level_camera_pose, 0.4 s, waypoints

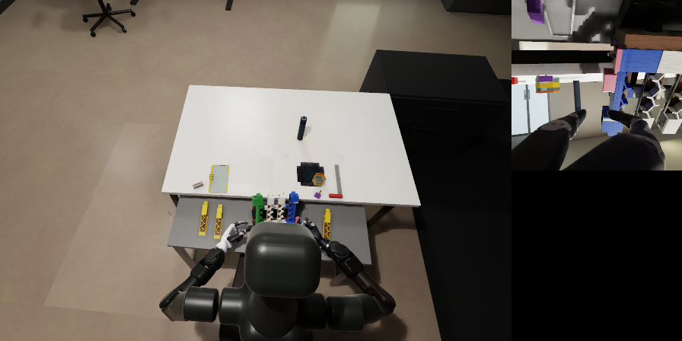R 229 1222 493, -14 30 94, -99 -5 -14, 25, tips -10 87 172, -11 132 186, -17 88 124, -37 96 123, -56 103 119. L -32 1249 469, 94 -22 28, -16 44 88, 30, tips -10 94 165, -12 150 169, 6 108 114, 22 106 114, 43 109 112. Camera 1281, 1 85 53, 100 -1 0
R557806373486530594401495486025t500500500i500500500m500500500r500500500l500500500 L492812367594478528484544588030t500500500i500500500m500500500r500500500l500500500

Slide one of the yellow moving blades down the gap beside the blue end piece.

R568800379491550586400497492037t500498501i500503501 L492807369597490521483530594038
